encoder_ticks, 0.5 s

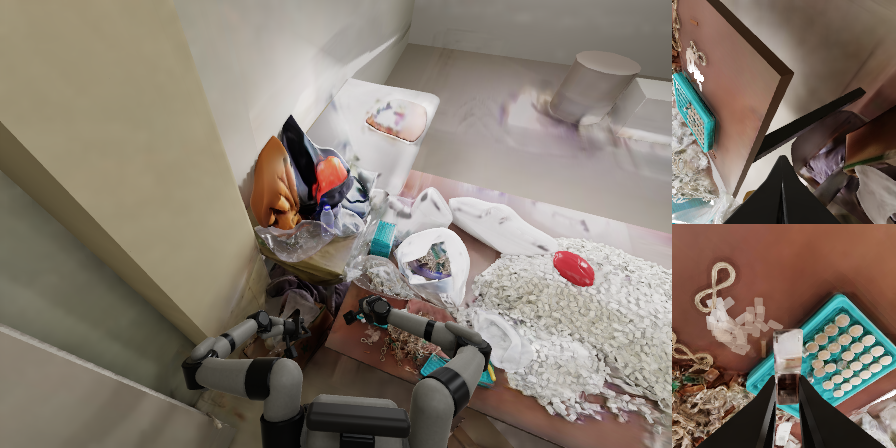R joints -50 35 -74 -106 -32 38 -73, 416 -72 80, 4 -7 -100, 90 43 1, 14. L joints -33 65 -61 -95 -72 -41 9, 344 174 55, 12 -70 -70, -11 69 -71, 0. Camera -72 33 1257, 63 4 -77, 6 -100 0
1483,2452,1208,845,1686,2485,1220,14,1674,2784,1354,971,1228,1584,2156,0

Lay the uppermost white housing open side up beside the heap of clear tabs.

1607,2249,1178,908,1629,2787,1232,11,1674,2784,1354,971,1228,1584,2156,0
